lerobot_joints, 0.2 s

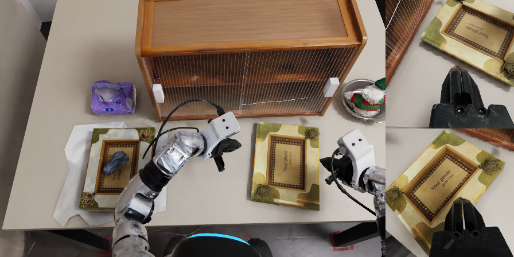R joints -22 -70 19 8 45 33 49, 318 -235 87, 52 50 -69, 68 -74 -2, 0. L joints -49 26 -30 1 -23 60 -40, 342 -25 93, 31 -73 -60, -91 -41 3, 0. Camera 2 5 860, 44 10 -89, 11 -99 -6
{"right_j1.pos": -21.9, "right_j2.pos": -69.8, "right_j3.pos": 19.0, "right_j4.pos": 8.4, "right_j5.pos": 44.7, "right_j6.pos": 33.0, "right_j7.pos": 49.3, "right_grip.pos": 0, "left_j1.pos": -49.2, "left_j2.pos": 26.2, "left_j3.pos": -29.7, "left_j4.pos": 1.1, "left_j5.pos": -23.5, "left_j6.pos": 60.4, "left_j7.pos": -40.2, "left_grip.pos": 0}

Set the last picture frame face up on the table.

{"right_j1.pos": -21.6, "right_j2.pos": -68.8, "right_j3.pos": 19.9, "right_j4.pos": 16.6, "right_j5.pos": 41.2, "right_j6.pos": 26.6, "right_j7.pos": 53.3, "right_grip.pos": 0, "left_j1.pos": -49.0, "left_j2.pos": 22.6, "left_j3.pos": -32.2, "left_j4.pos": 5.6, "left_j5.pos": -21.1, "left_j6.pos": 55.8, "left_j7.pos": -38.6, "left_grip.pos": 0}
